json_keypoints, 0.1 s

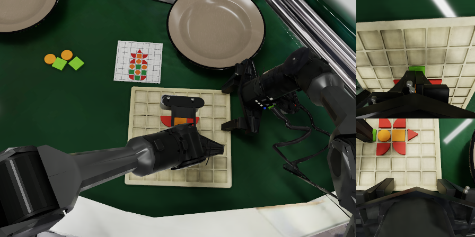R 368 -108 21, -5 51 -86, 100 10 0, 76. L 264 -16 22, 30 -1 -95, -5 100 -3, 0. Camera -7 -1 865, 37 0 -93, 12 -99 5
{"right": {"points": [374.7, -169.0, 123.8, 320.6, -112.4, 20.9, 416.2, -103.0, 20.7]}, "left": {"points": [227.3, -14.7, 136.6, 263.5, -6.5, 22.0, 264.4, -26.4, 22.6]}}

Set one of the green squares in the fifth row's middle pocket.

{"right": {"points": [370.4, -169.3, 109.3, 312.1, -115.2, 7.5, 407.5, -106.2, 2.8]}, "left": {"points": [218.0, -14.3, 131.2, 252.3, -4.8, 16.2, 252.9, -24.8, 16.5]}}
